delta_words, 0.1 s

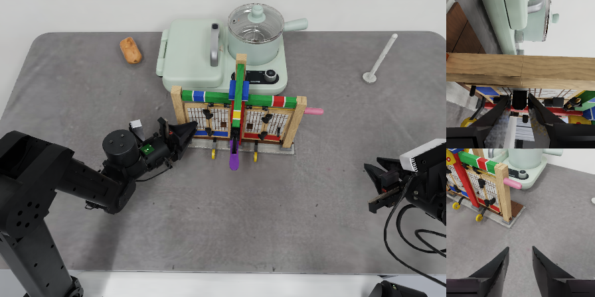R 282 500 243, -34 58 74, 91 0 42, 26. L -76 605 394, 71 13 69, 8 -99 11, 17. Camera 702, 0 87 49, 100 0 0

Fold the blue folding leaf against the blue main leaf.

R right 0 tipaway 0 open 1 L right 0 close 8
